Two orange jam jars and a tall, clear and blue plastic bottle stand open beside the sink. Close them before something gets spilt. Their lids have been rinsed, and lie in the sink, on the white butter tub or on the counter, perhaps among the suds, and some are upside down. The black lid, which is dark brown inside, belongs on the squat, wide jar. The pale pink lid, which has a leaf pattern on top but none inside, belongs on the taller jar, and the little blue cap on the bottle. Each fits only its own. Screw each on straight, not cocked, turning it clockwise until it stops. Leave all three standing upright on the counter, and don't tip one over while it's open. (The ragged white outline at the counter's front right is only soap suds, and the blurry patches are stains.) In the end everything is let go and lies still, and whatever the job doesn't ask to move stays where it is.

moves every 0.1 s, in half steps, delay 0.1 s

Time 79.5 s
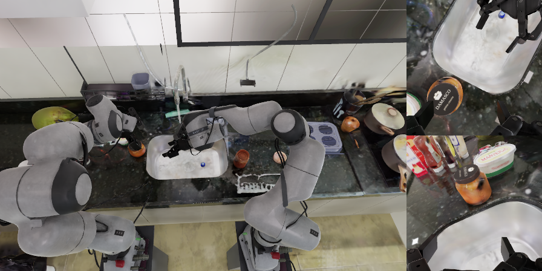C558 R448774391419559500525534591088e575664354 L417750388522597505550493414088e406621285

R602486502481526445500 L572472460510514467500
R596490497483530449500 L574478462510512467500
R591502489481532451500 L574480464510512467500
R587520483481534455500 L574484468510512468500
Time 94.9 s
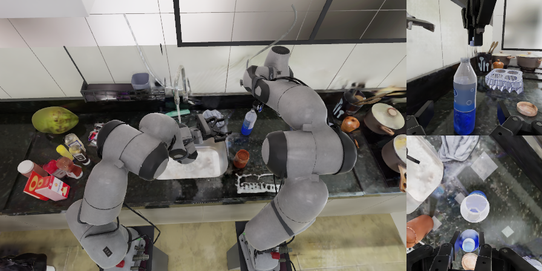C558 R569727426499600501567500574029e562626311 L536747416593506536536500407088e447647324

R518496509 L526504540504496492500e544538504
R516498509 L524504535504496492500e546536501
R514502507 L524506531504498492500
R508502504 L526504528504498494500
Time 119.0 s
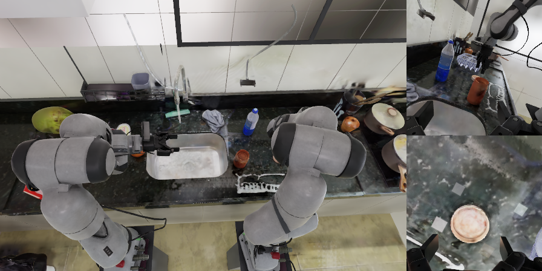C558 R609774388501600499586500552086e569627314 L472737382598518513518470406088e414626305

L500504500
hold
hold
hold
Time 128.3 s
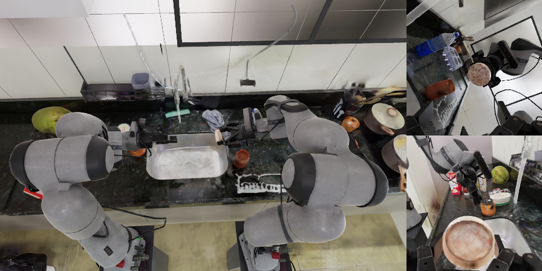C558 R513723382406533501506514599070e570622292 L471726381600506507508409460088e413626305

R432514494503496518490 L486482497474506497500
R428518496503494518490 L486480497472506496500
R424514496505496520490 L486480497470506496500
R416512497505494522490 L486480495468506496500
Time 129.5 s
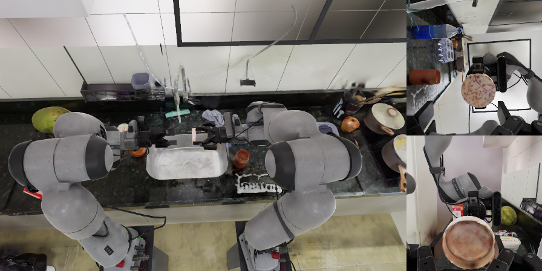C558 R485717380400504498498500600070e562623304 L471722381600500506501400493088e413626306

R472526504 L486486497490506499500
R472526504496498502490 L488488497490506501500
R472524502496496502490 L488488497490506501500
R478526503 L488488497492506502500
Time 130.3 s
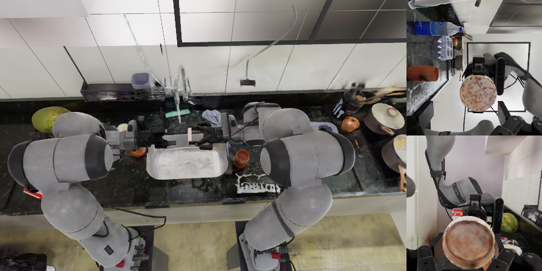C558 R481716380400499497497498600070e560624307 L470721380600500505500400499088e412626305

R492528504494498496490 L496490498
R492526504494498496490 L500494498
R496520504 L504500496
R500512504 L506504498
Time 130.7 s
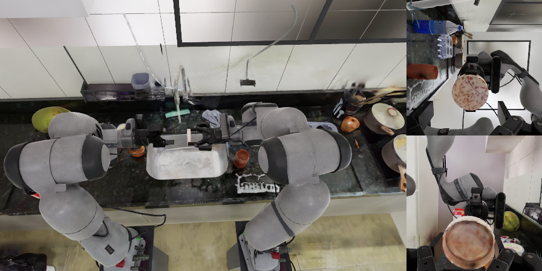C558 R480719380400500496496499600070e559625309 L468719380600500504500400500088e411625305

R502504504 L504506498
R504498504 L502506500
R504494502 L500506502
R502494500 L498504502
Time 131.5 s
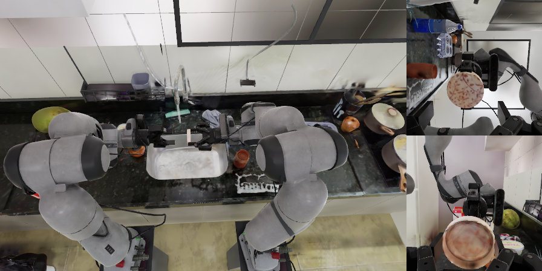C558 R480720381400500496496500600070e558626311 L469719380600500503500400500088e411625305

R500496496 L500504500
R502496496 L500504502
R502498496 L500504502
L500504502
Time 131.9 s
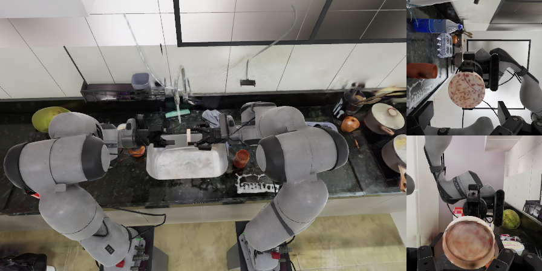C558 R480720381400500496496501600070e558626310 L469719380600500503500400500088e411625305

R502502496
R502504496
R502504498
hold
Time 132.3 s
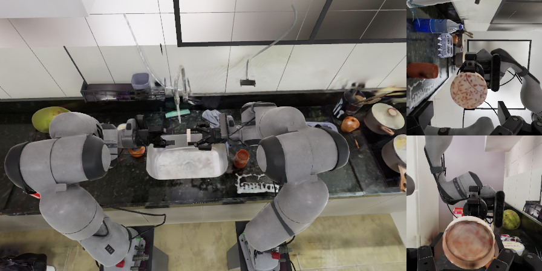C558 R480720380400500496496501600070e558625310 L469720380600501503501400500088e411626305

hold
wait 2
L528498504
L548498505
L562498503
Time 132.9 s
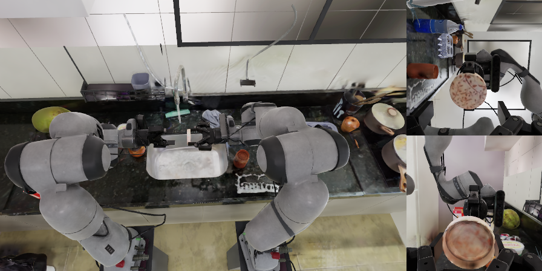C558 R480720380400500496496501600070e558625310 L470720380600501504501400500088e412626305

L556498501
L550498499
L540496500
L536496502
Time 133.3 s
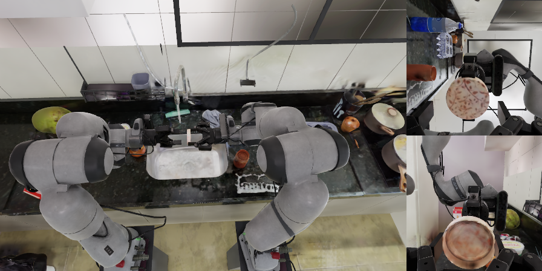C558 R480720380400500496496501600070e558625310 L478720381600501503501400500088e414626305

L532496502
L530496502
L528496502
L528496502
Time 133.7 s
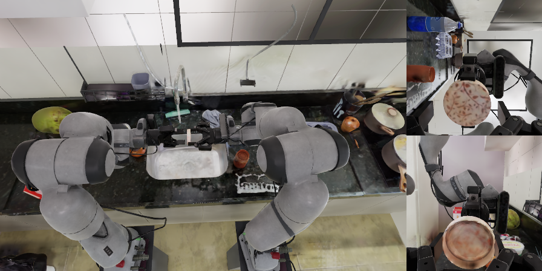C558 R480720380400500496496501600070e558625310 L481720381600501503501400500088e415626305

L528496502
L524496501
L518496501
L512496501
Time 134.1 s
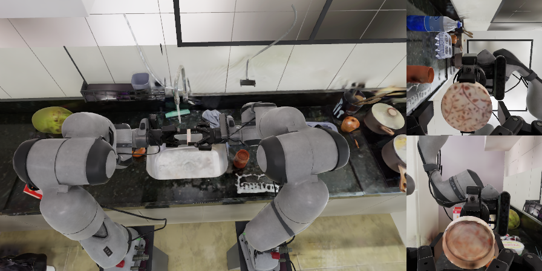C558 R480720380400500496496501600070e558625310 L484720381600500503500400500088e415626305

L510494501
L510494503
L508494500
L506494500
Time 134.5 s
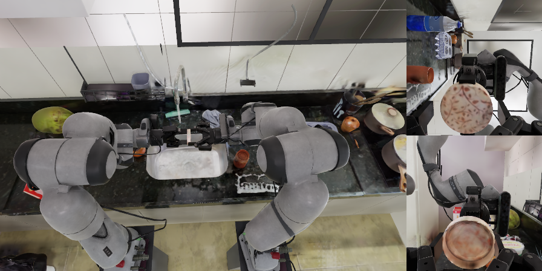C558 R480720380400500496496501600070e558625310 L484720381600501504501400500088e415626304

L502494500
L500494502
L498496502
hold
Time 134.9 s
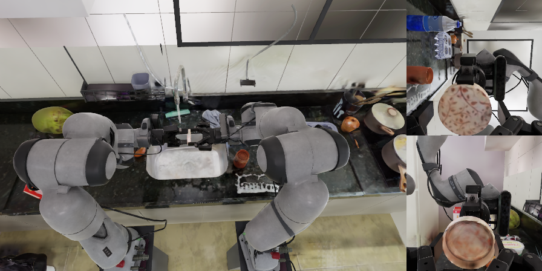C558 R480720380400501496496501600070e558625310 L485720381600501504501400499088e415626304

hold
L498500500498500500460
L498500500498500500460
L498500500498500500460
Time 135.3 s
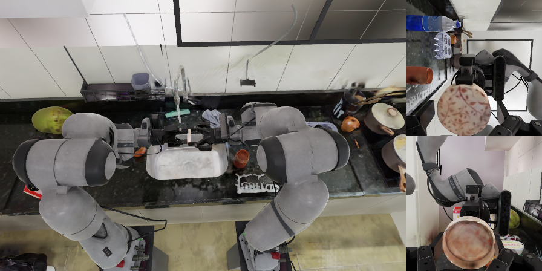C558 R480720380400501496496501600070e558625310 L485720381600501504501400499081e415625304

L498500500498500500460
L500498498498500498460
L500498498498500498460
L500498498498500498460
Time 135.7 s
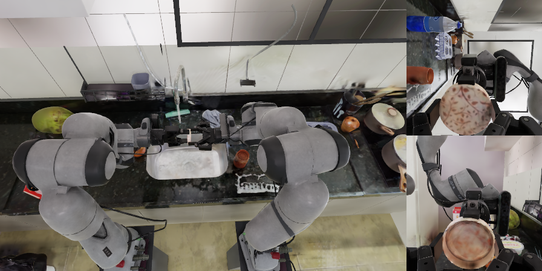C558 R480720381400501496496501600070e558625310 L485720381600501504501400500071e415625304

hold
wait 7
R500502498500500500518
R500502498500500500518
R502502498500500500518
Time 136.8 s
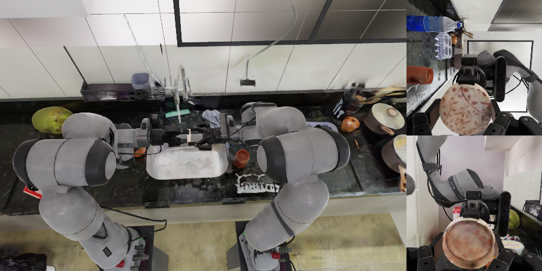C558 R480720380400501496496501600071e558625310 L485720381600501504501400501071e415625304

R502500498500500500518
R502500500500500500510 L498504500
L498508502506500504490
R532502502 L498508502506500504490
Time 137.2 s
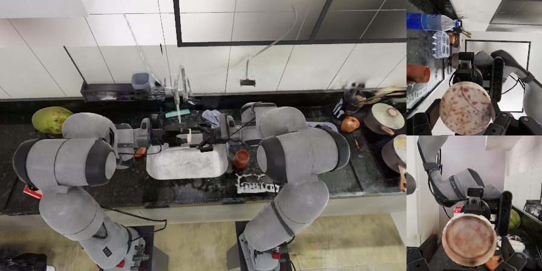C558 R480720380400501495495500600088e558625310 L485719381600499504499400502071e415626304

R562504503 L498508500506500504490
R590504505 L498508500506500504490
R576498506 L498508500
R580496504500504506500 L500506500
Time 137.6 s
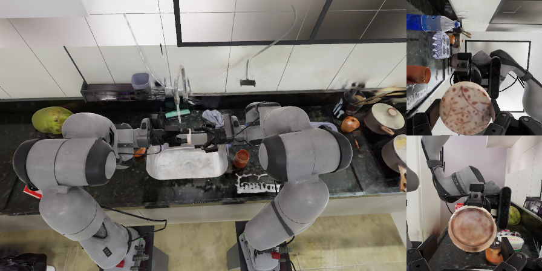C558 R487722380400503495495500600088e560625310 L485719381600499504499400501071e415626304

R580498500 L500504498
R590500499
R570498502
R576498504 L516504493499502512490
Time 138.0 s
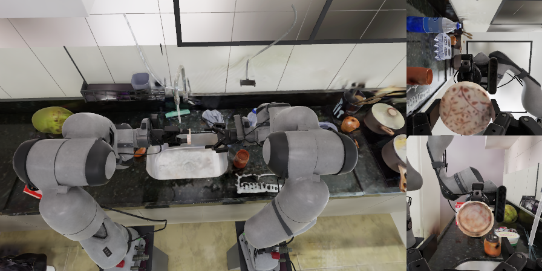C558 R499722380400503496496500600088e563625311 L485720381600500505500400500071e415625304

R578498504 L533508492499502522490
R590498505 L547506489496502530490
R572496510 L539494488495502520490
R577498512 L539490486495500522490
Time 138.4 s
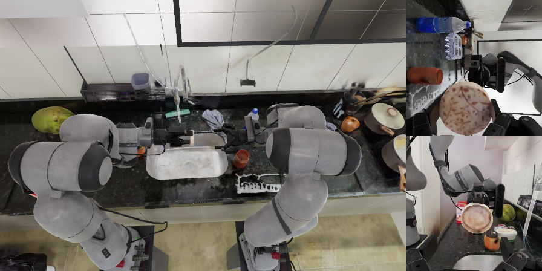C558 R510723380400502497497500600088e565626312 L489723381599511504512401499071e414624300

R582500511 L537496488495500526490
R594502509 L543502486494498530490
R574500510 L535498486495500522490
R578502510 L537498486495500522490
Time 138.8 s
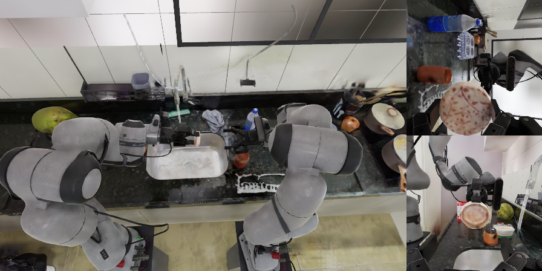C558 R521724380400502497497500600088e568627315 L495724380597525504525403499071e410623295

R582504509498496502500 L537504488493500526490
R594506509 L545508488492498532490
R576504510 L539502492493500524490
R580510510500498500500e524522539 L542502492495500524490
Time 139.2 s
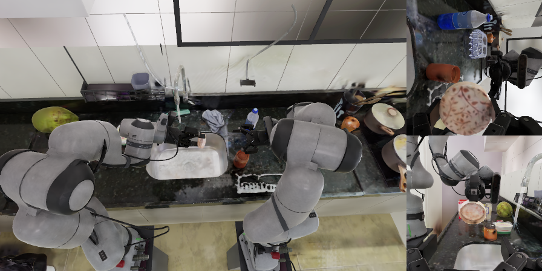C558 R534725380400502497497500600088e570629319 L501725378592540504540408499071e408622291

R582518509500496498500e528524540 L542506492494498528490
R592520507500496496500 L548512493494498532490
R570512508 L540506492493498524490
R570520510500496498500 L544508492493498526490
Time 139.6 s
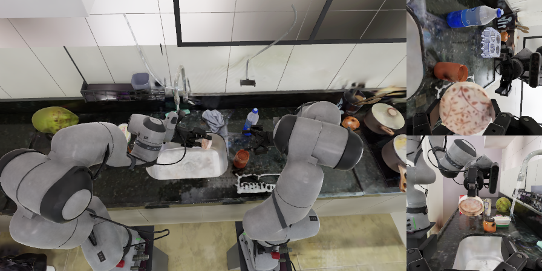C558 R544728380400505497497500600088e573631322 L506726377586551504551414500071e409622289

R570530508500494494500 L544514492492498528490
R580540506500492492500 L551518491494498534490
R564530508500492494500 L544516494495498524490
R566536508498494492500e532530536 L548522495493498526490
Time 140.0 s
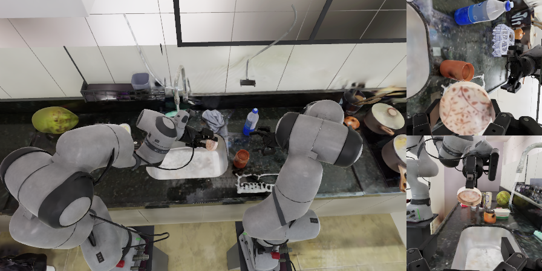C558 R555733381401511495495500600088e577634327 L513727375577563504563422500071e411622288

R568546506499492488500e534530532 L548530495492496530490
R574556506501492484500 L554536493492496536490
R558546509501494488500 L548530495492496528490
R551558511501496486500 L552534493492496528490
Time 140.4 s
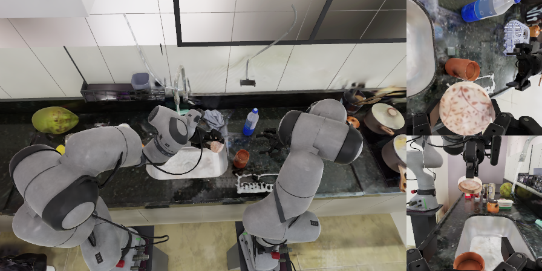C558 R563739380402516493493500600088e580637330 L517728373569572504572431500071e415622289

R545572511501494484500 L552538493492496530490
R546586509501494482500e534534530 L557542491492496536490
R532596508501494486500e538540534 L565544490492496538490
R518600509501496490500 L569548490494494540490
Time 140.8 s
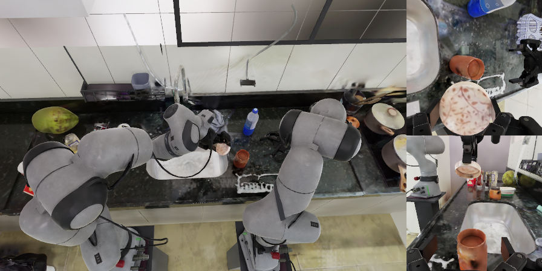C558 R569750380404525490490500600088e583642334 L525731371556583503583444500071e421623290

R506602508500498494500 L569550488494494540490
R502576508 L548546493492494530490
R492574508 L547546491490494530490
R488574507e564538506 L543548490488496533490
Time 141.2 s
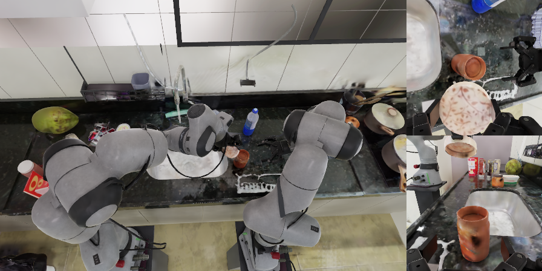C558 R569763380405528489490502599088e589646337 L534734369543590505590456500071e429625292

R481584509 L549550487490496539490
R488562507 L539542490490496532490
R496540508 L549552489490494537490
R502518508e541516490 L551558487490494541490
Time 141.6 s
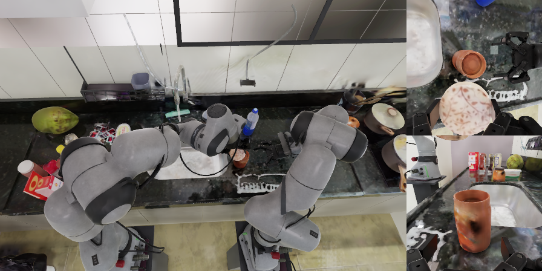C558 R566772380405528489489501599088e595650338 L540736366532595504595468500071e436627294

R505506510e539508482 L545556490492494542490
R505500510 L540562496494494538490
R507498510 L530566502494494534490e580554533
R506500508 L518566505494494530490e570550532
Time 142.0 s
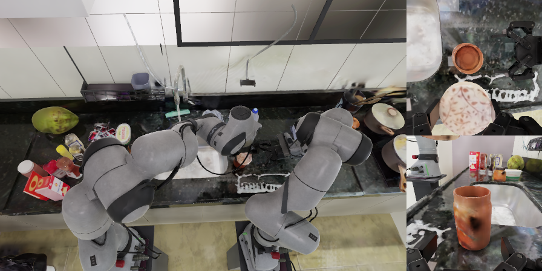C558 R566774380404528489489499599088e599651337 L548741363518598502598482501071e446632296

R500502504e527504485 L510560507495492526490
R498504502e529504484 L506552506493492522490
L500546504493494520490
L498542502493494520490
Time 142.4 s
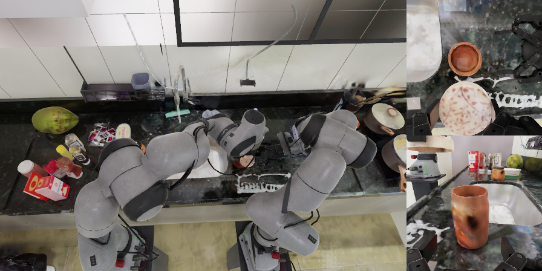C558 R566773381405528489489500599088e602652335 L551746363510599503599490501071e452637298

L498540500493494518490
Re523504485 L498540500495494518490
Re525502481 L496540500495494518490
L494536500495494516490
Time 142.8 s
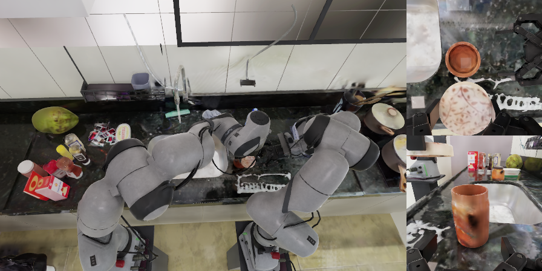C558 R566774381405528490489501599088e604652333 L553748363506600503600494501071e456639299

L490532497493494514490
L488528497493494512490
R496500498 L486524497493494512490
R494500498 L486524497493494512490
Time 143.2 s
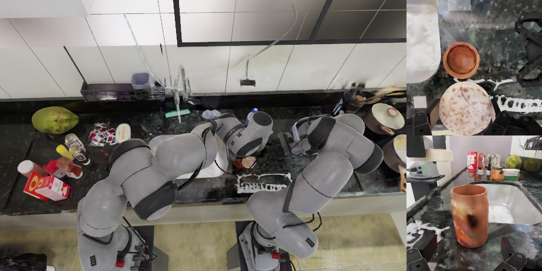C558 R567774381404527490490500599088e607652332 L554750364504600503600496501071e457641300

R496500498 L484524497493494512490
L488522499496496508490
L492518502498496506490
L496510502
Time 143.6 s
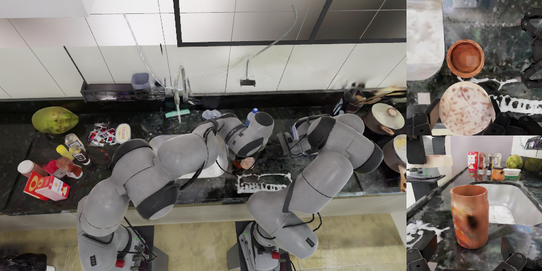C558 R566774381404528490489500599088e607652332 L552752363500600501600500503071e459642300

hold
L500496500
L500494498
L498496498
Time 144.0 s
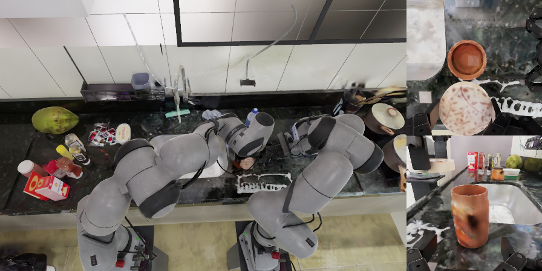C558 R566774381404528490490500599088e607652332 L552753364499600500600501505071e459643301

L498496498
L498498498
L496498498
L496498498
L496498498
L496498498
R470504496 L496498498
R442512493 L496498498
R430514492 L496498498
